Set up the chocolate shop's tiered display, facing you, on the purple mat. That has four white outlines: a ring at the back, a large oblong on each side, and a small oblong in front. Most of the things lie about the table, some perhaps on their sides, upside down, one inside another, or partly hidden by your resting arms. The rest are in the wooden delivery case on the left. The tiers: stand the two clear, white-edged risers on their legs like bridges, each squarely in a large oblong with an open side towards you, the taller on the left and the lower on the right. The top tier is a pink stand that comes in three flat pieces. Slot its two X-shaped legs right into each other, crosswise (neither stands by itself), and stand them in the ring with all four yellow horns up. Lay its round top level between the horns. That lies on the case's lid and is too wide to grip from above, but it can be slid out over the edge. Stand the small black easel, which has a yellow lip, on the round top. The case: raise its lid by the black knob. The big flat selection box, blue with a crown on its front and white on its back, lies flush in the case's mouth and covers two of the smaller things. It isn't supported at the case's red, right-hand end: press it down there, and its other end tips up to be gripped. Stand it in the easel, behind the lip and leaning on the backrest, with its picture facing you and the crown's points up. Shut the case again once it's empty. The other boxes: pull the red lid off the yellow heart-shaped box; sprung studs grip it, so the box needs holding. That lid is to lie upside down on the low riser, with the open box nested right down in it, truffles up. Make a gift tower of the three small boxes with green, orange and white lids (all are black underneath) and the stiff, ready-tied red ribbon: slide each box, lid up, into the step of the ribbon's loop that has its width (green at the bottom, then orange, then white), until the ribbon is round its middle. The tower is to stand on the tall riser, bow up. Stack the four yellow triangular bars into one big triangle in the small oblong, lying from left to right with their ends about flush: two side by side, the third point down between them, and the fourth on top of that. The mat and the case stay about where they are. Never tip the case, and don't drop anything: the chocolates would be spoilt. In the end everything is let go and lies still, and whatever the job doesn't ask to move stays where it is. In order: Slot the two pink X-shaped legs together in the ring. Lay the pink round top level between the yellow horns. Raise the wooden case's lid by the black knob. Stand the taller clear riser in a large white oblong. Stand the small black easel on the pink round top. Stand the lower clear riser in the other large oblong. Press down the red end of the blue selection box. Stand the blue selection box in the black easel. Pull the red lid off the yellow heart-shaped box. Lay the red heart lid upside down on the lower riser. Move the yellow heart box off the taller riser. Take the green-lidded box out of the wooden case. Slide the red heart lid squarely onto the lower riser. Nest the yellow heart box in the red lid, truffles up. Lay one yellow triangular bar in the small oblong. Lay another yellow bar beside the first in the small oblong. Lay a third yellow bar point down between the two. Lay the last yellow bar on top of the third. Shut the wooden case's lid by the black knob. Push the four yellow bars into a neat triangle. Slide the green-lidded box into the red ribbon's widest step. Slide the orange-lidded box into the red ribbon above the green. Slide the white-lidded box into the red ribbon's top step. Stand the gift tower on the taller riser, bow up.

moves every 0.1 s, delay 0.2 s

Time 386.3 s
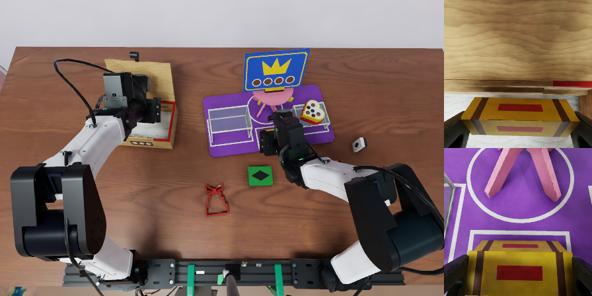C569 R542689336491571570599499514071 L447674350506579561600499492071

hold
R500500501500499499524
R500500500500499499524
R500500501500499499519
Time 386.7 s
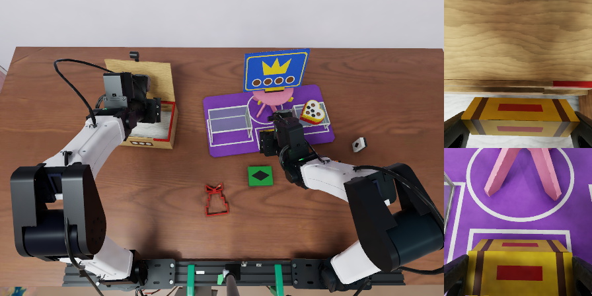C569 R542689335491571570599499514073 L447674350506579561600499492071

hold
hold
hold
R501492493 L506490490
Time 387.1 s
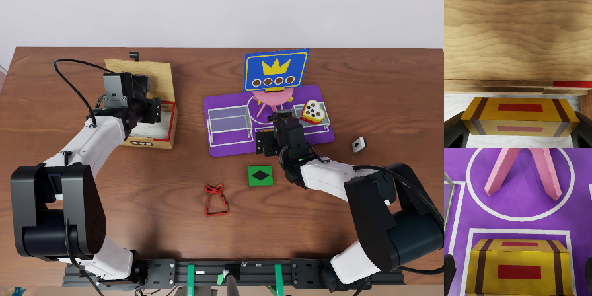C569 R542689335491571570599498514093 L447674350506579561600499492071

R502485487 L513481481
R502482485 L514476481
R500473486503500502500 L523470489505498500490
R501471483503501502500 L530476491505496500490
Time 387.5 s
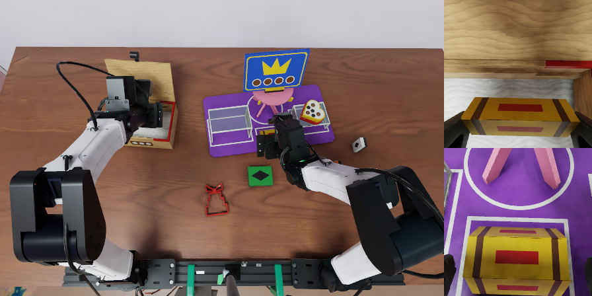C569 R543689333492573568599497515093 L449674345507582558600498491071

R501473481 L532485489502495500490
R501477487503501502500 L533489490502494500490
R500484492502501502500 L532490493503493500490
R501489493 L535491493503493500490
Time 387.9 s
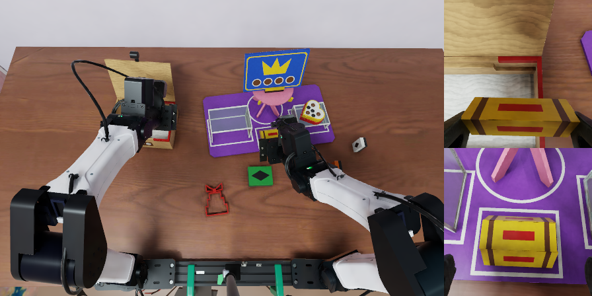C569 R543682327491572569599497516093 L460670341507580559600499491071

R500492494 L525491496503493500490
R514488493501506502500 L524491496503492500490
R528485492501511502500 L527491498503492500490
R538481492502514502500 L536491498503493500490
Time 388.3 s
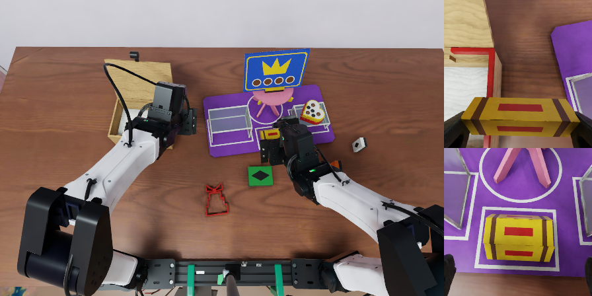C569 R543680326491572569599497516093 L473670338505580559600499493071

R532483496503512502500 L528490503503493499490
R532485495502512502500 L528489506504492499490
R536487492501513501500 L531489506504492499490
R542484491501516501500 L540490504504493499490
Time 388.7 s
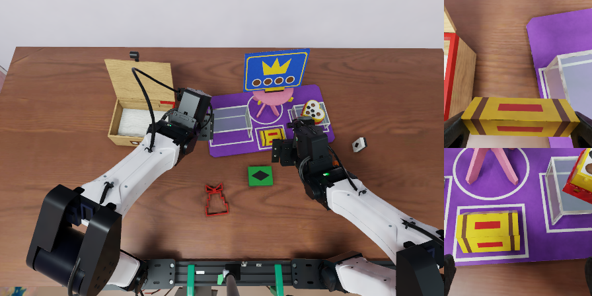C569 R552676324498572570600497506093 L483670334503581558600500496071

R532485494503513502500 L531490505504494499490
R532485494503513502500 L530490505504493499490
R536487492502513502500 L532490505504492499490
R542485491501515501500 L541490504505493499490
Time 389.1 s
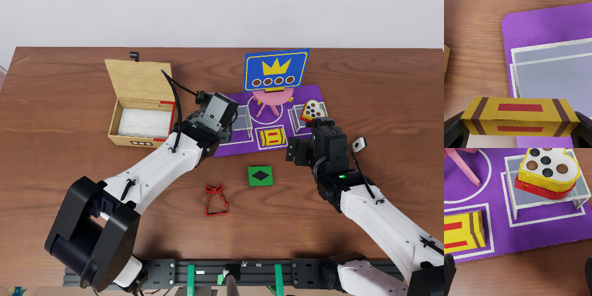C569 R564673322508572569600496493093 L495670332501581558600500499071

R531487493502511501500 L532490505505494499490
R531485494502511501500 L531490505504493499490
R535483493503512501500 L533490505504492499490
R540480493503514501500 L542490504505493498490
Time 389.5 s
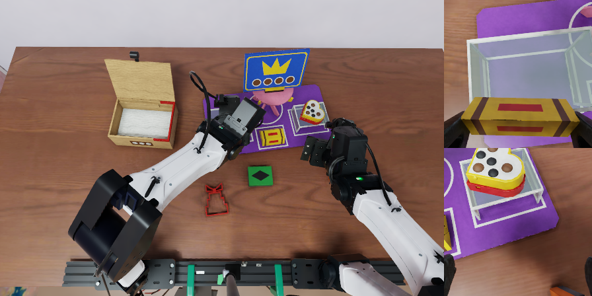C569 R575671319517572567598496480093 L506670330498581558600501502071

R529480497504510501500 L534491504505494498490
R529478499504510501500 L533492504505493498490
R533474500505511501500 L535491504504493498490
R539470500506513501500 L543492503505493498490
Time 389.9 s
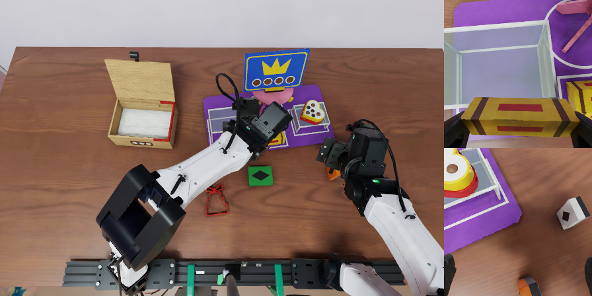C569 R586670315526574562594496467093 L518670328496581558600501505071

R528472503506509500500 L534492503505495498490
R529473502506509500500 L531495506505494498490
R533473500505510500500 L529497508504494498490
R540471498505512500500 L534499509504494498490
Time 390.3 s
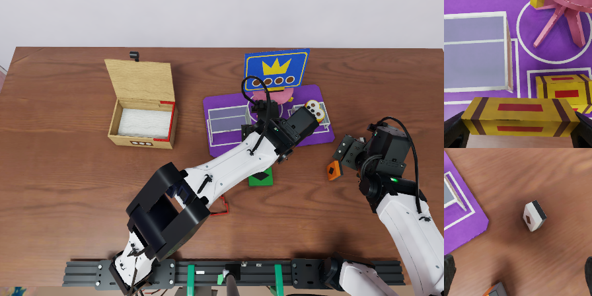C569 R598666313534574559589496454093 L530670327494581558600501508071

R528474502505508500500 L526500506504496499490
R514481504505504500500 L521505511504496498490
R504487505503500500500 L515509517504496499490
R502489504503500500500 L513511519504496500490
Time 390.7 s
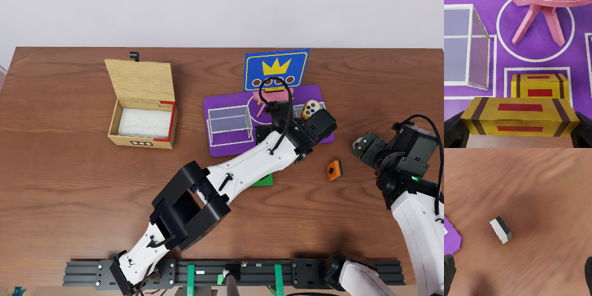C569 R608662312541572556583496444093 L538672327493581558599501512071

R502489505503500500500 L510511517503497500490
R503489505503500500500 L505509513503498500490
R502489504503500500500 L503506511504498500490
R502490504 L503505509504498499490
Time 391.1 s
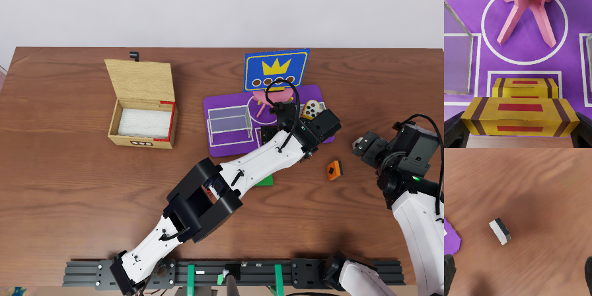C569 R608661312541572556583496444093 L542678330492581558599501513071

R501493503 L501508508503498500490
R501495501 L499509507503498501490
R500497500 L497512506502498502490
R500498500 L496514506502498502490
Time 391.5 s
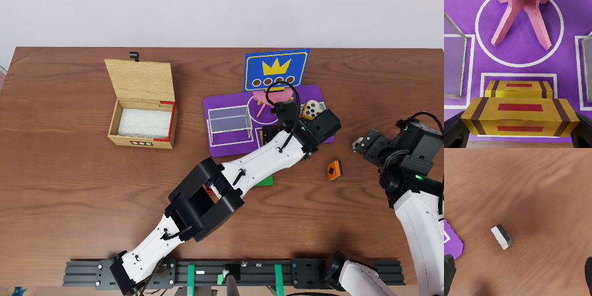C569 R609659313541571557582497444093 L544678331493580559599498513071

R500498500 L496515505501498502490
R500498500 L495513504501499503490
R500498500 L496510504501499502490
R500498500 L496508505
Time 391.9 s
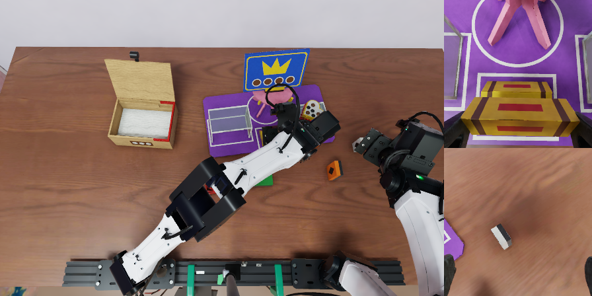C569 R609659313541571557583498444093 L544680331493580560599498514071

L497506505
L497506504
L497506504
L497506503
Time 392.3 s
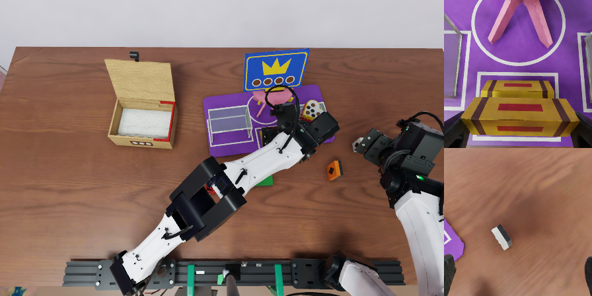C569 R609659313541571557583498444093 L544681331493580560599498514071

L496505503
L497503503
L498500502
L499499502
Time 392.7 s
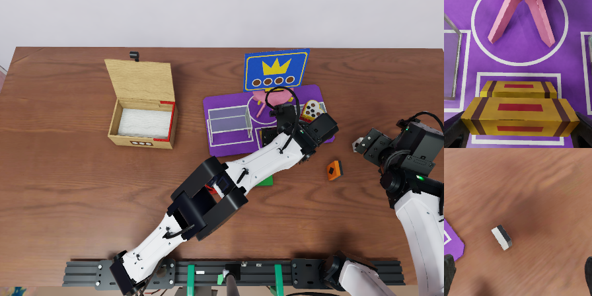C569 R609659313541571557583498444093 L544683331492580560599499514071

L499499502
hold
L499503503
L499506504501500501490
L499509504
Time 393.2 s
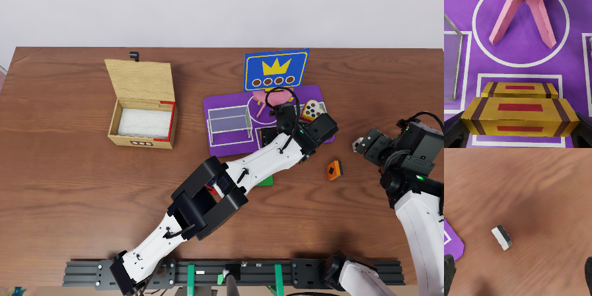C569 R609659313541571557583498444093 L544683332492579560599499514071

L498508502
L499508500
L499508500
L499509500
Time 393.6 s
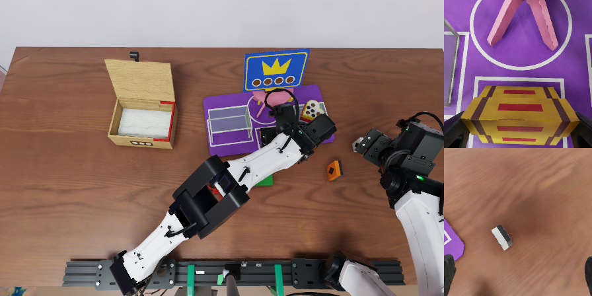C569 R609659313541571557583498444093 L544685333491579561599499515071

L499508499
L499506499
L499503500
hold
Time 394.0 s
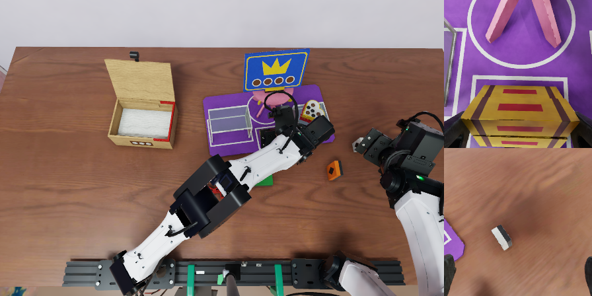C569 R609659313541571557583498444093 L543687333491579561599499515071

hold
L499501500500500501524
L499501500500500501524
L499500500500500500519
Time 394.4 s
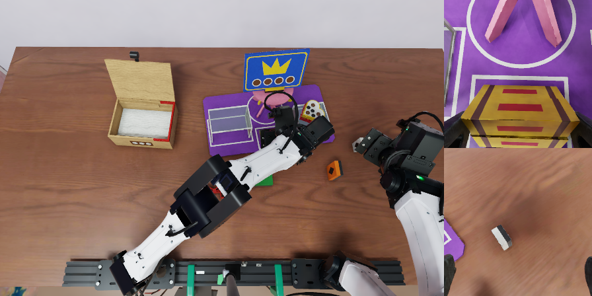C569 R609659313541571557583498444093 L543687333491579561599500515073

hold
hold
hold
L504490493
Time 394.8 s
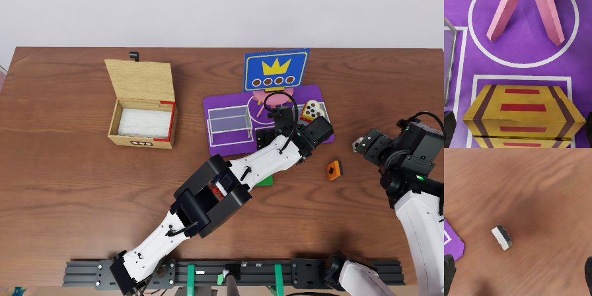C569 R609659313541571557583498444093 L543688333491579561599500515093

L507481486
L509471478
L512458475501500497500
L517455479503500494500
L519454486505500491500
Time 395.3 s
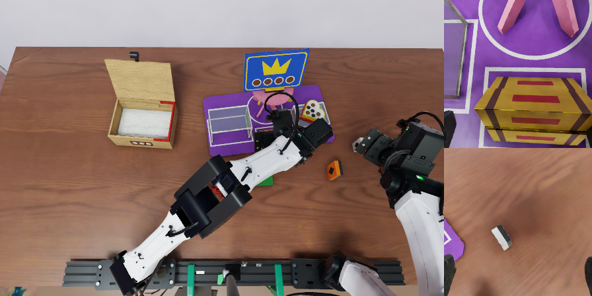C569 R609659313541571557583498444093 L541688330486580558599507515093

L517457495506499490500
L513461499505499491500
L512464499505499492500
L513465499505499492500
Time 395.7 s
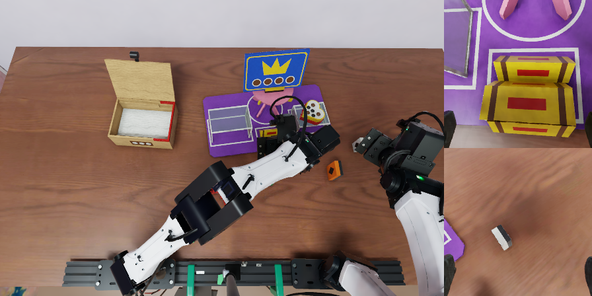C569 R609659313541571557583498444093 L542685325486580558599507514093

L513465499505499492500
L513465499505499492500
L512470499504500493500
L508480499503500495500
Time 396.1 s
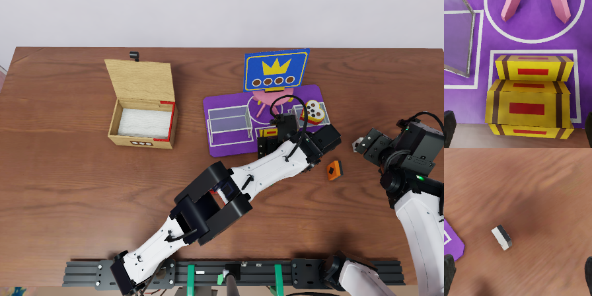C569 R609659313541571557583498444093 L543683325487580559599506515093

L502494499
L499504499
L498506499
L499506499
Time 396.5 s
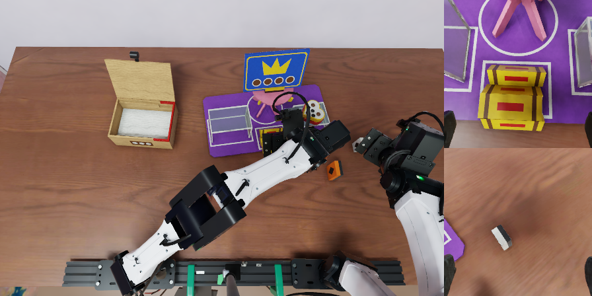C569 R609659313541571557583498444093 L545675325492578562599499515093

L499505500
L499505500
L499505500
L499505500
L499505500
L499505500
L499505500
L485500504500501501500
L472496509502502502500
L460490511503503502500
L468480513503502500500
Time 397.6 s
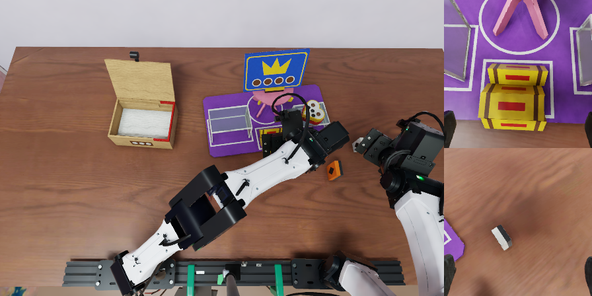C569 R609659313541571557583498444093 L544677325491578562599500515093

R486505503500496501500 L468473514504502500460
R471509505499491501500 L468475513504504500460
R460514506498488501500 L460478512504504501476
R469516501498491501500 L467481511503503501494
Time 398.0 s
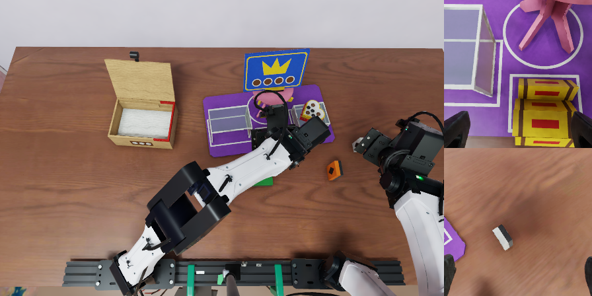C569 R607659314540571558584498445093 L534674328492576564599500513063

R469522498496492502500 L467481511503504501500
R466524498496491502500 L467481510503505500500
R458525500496489502500 L460481511503505501500
R470523498496493502500 L469483510502504500500
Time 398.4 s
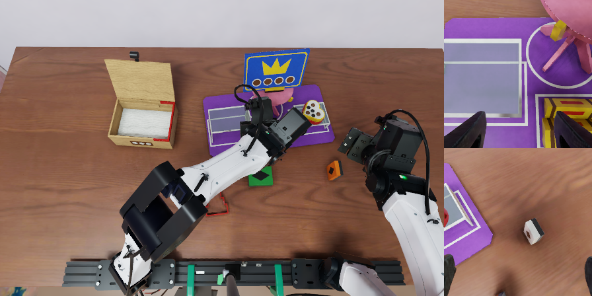C569 R596660316532571563590497457093 L524670332492573568599500512049

R470524497496493502500 L471483509502505500500
R467527498495492501500 L469484508502506500500
R460532498494489501500 L462483510503506500500
R471529496494493501500 L471484508503505500500
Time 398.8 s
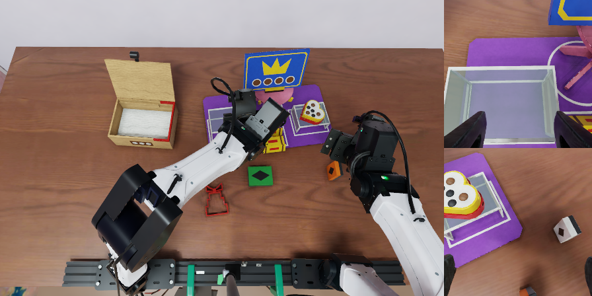C569 R584662319524570567595498468093 L513665336493571570599500510049

R472528495494493501500 L472484507502506501500
R468528496494492501500 L471486507502506501500
R461531497494489501500 L463484510503506500500
R472528494494493501500 L471485507503505500500
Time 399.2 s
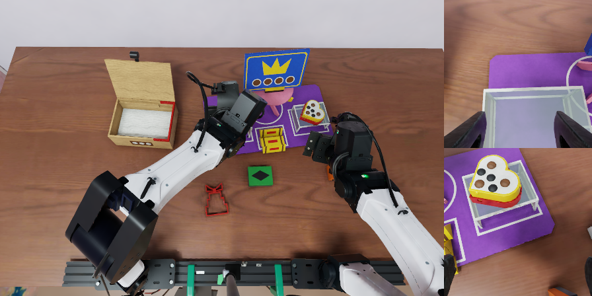C569 R573666321516571568598498479093 L503661340494568573600500508049

R472528494493493501500 L472485506502506500500
R468528495494491500500 L472485507503507500500
R461530497494489500500 L465483509503507500500
R472524496495492500500 L474486506503507500500
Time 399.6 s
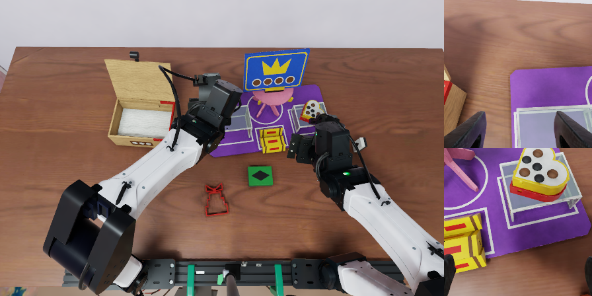C569 R562670322508573568600498491093 L492657343495566575600500507049

R472522497495492501500 L475486506503507499500
R466520501496491501500 L474486506503508499500
R458522502496488501500 L466484508504507500500
R467515503497491502500 L476486506503507500500
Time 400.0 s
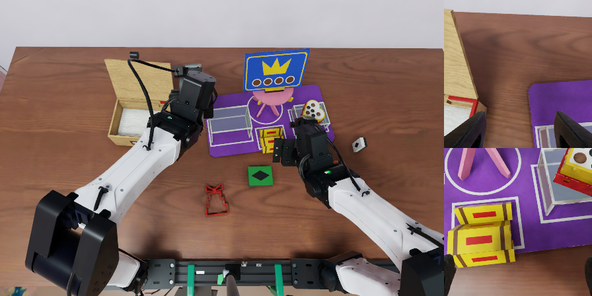C569 R551676322501575566600497502093 L482652347496563578600500505049

R481513505498495502500 L477486505503508500500
R491513507499498502500 L475485507504509499500
R493516508 L467480509505508499500
R495515504497498501500 L477483505504507499500
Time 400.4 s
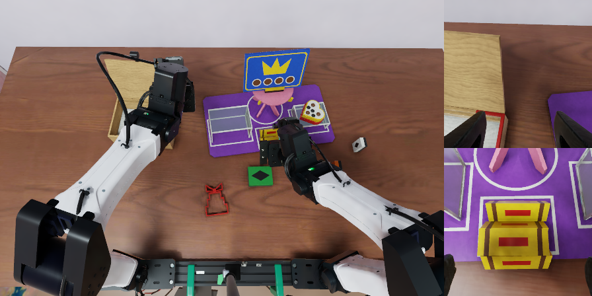C569 R543680324495576565599498510093 L471649350498561579600500503049

R496510502497498501500 L479482506505508500500
R496506500 L478479508506509499500
R496505500 L468474511507508499500
R497506499 L479474509507508499500
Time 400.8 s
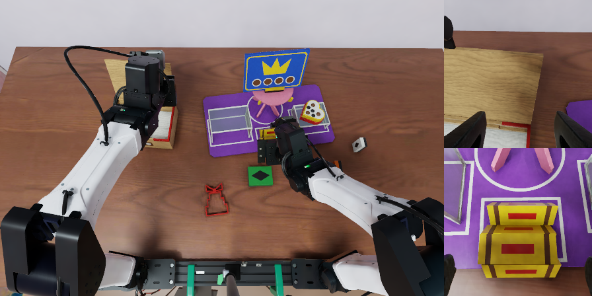C569 R542683325494576564599498511093 L460647353499560580600500501049

R497507499 L483470511509509499500
R498505499 L486469511509509499500
R499503500 L482470512508508499500
L484472511508507500500
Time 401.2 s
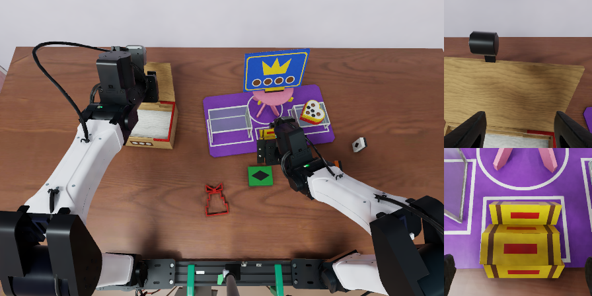C569 R541684325493577563599499511093 L450645355501558581600500499049

L489478510507507500500
L492484508505507500500
L496486507504506499500
L499490509504505499500
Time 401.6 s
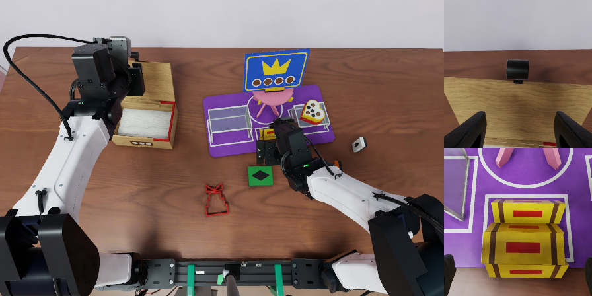C569 R541684325493577563599499512093 L444639357503554584600500497049

L502495511503505499500
L502499512502504499500
L501498513503504500500
L501496513503503500500
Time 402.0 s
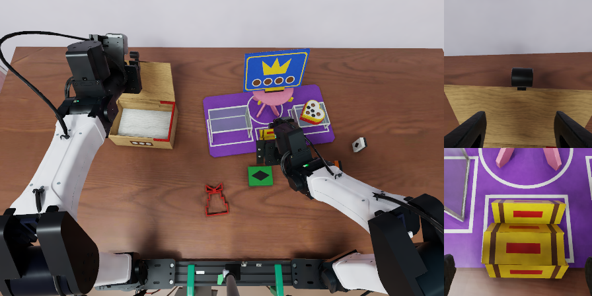C569 R541684325493577563599499512093 L443639359504554584600500495049

L502494512503503500500
L502493509503503499500
L502493507503503499500
L502492506503503499500
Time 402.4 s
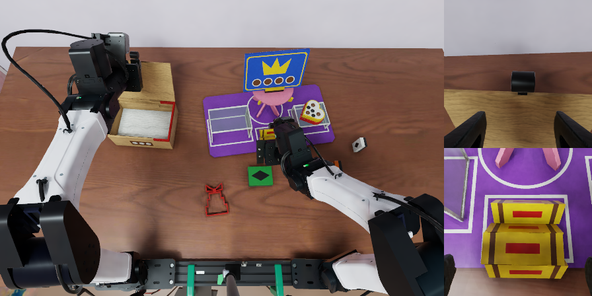C569 R541684325493577563599499512093 L443640361504554584600500495049

L502492506503503499500
L502492507503503499500
L502494505503503500500
L500497503
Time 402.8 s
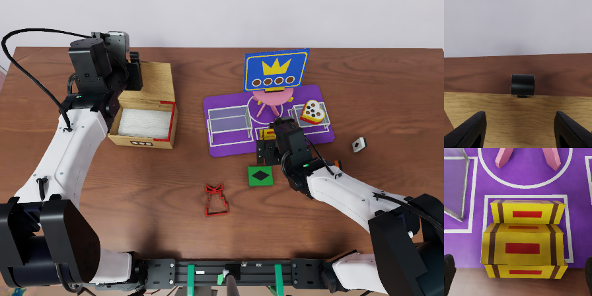C569 R541684325493577563599499512093 L443640361505553584600500494049

hold
hold
hold
hold
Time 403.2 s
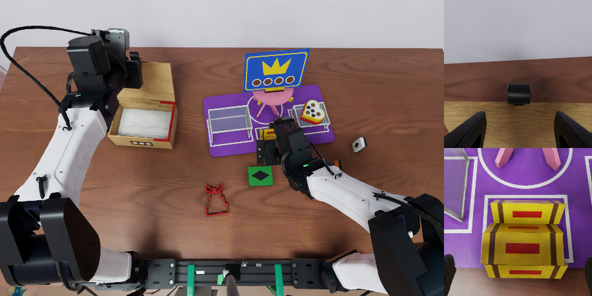C569 R541684325493577563599499512093 L444638363507551585600500492049

hold
R501504504 L499502504
R502508508500501501500 L499504508
R501512509 L499508511
R500513507 L500509512
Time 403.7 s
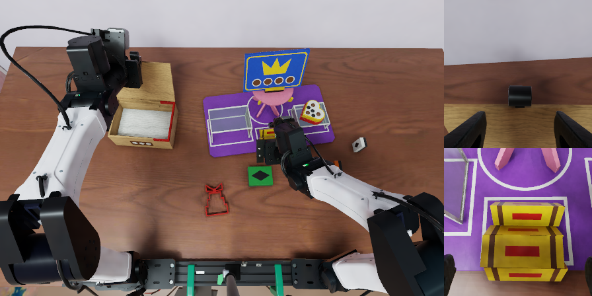C569 R541684326493577564599500512093 L444638364507551586600500492049

R498509504 L500506507
R498507503 L501505507
R498505504 L501503507
R498506504 L501504508
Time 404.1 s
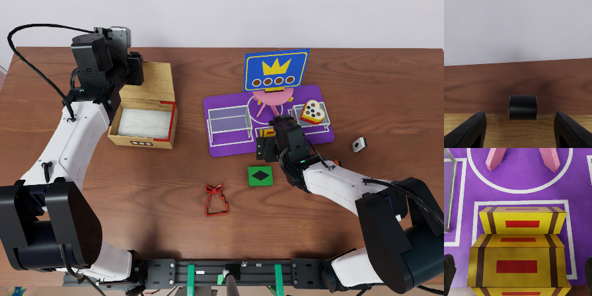C569 R542688329493577563599500511093 L443641367507551585600500492049

R498505502 L502504505
R498503500 L502504505
R498501499 L502504506
L503505507
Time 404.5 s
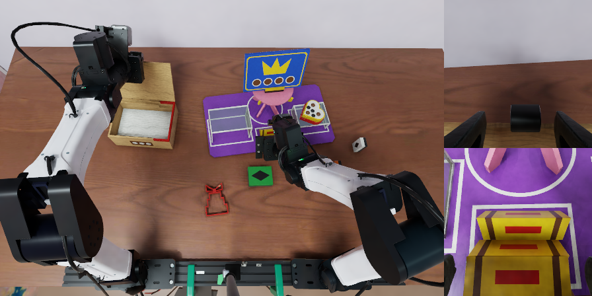C569 R542690330493577563599500511093 L443642369507551586600500492049

L503505505
L503503503
L503501501
L503500500
